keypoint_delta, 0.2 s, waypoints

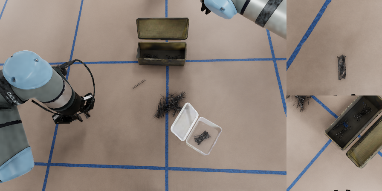R 149 524 514, 0 100 0, -60 0 80, 16. L -267 640 205, 0 100 0, 84 0 54, 26. Camera 706, -10 92 39, 99 10 0

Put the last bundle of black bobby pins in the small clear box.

R500500500497500503503500496 L490519517504499503496499498
